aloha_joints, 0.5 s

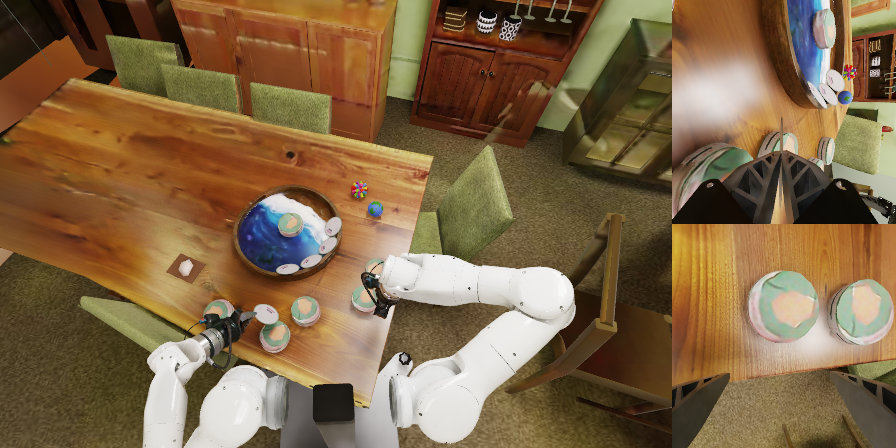R joints 38 -40 -48 -129 95 56 -5, 344 -145 129, 19 5 -98, 91 -39 15, 81. L joints -32 58 45 -127 -134 49 24, 297 271 125, 65 -51 -56, 41 -39 83, 0. Camera -117 -8 1259, 56 1 -83, -1 -100 -2
[-0.564, 1.019, 0.790, -2.222, -2.334, 0.863, 0.423, 0.00, 0.671, -0.691, -0.843, -2.250, 1.654, 0.978, -0.091, 1.00]

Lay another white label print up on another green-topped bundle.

[-0.412, 1.037, 0.819, -2.241, -2.209, 0.868, 0.242, 0.00, 0.671, -0.691, -0.843, -2.250, 1.654, 0.978, -0.091, 1.00]
